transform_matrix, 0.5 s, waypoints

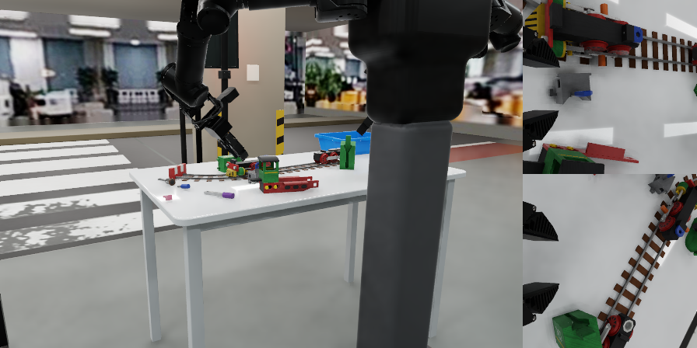R 325 -142 178, 50 34 -80, 61 -79 4, 46. L 440 278 107, 7 -67 -74, -100 -6 -4, 45. Camera -729 828 344, 86 -46 -23, -47 -88 0
right matrix: 0.614 0.613 0.497 0.325 0.509 -0.789 0.344 -0.142 0.603 0.042 -0.796 0.178; gripper: 0.046
left matrix: 0.019 -0.997 0.074 0.440 -0.743 -0.063 -0.666 0.278 0.669 -0.042 -0.742 0.107; gripper: 0.045

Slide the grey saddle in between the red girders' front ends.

right matrix: 0.613 0.613 0.497 0.325 0.510 -0.789 0.343 -0.142 0.603 0.043 -0.797 0.177
left matrix: 0.093 -0.990 0.108 0.431 -0.707 -0.142 -0.693 0.259 0.701 -0.012 -0.713 0.099; gripper: 0.046
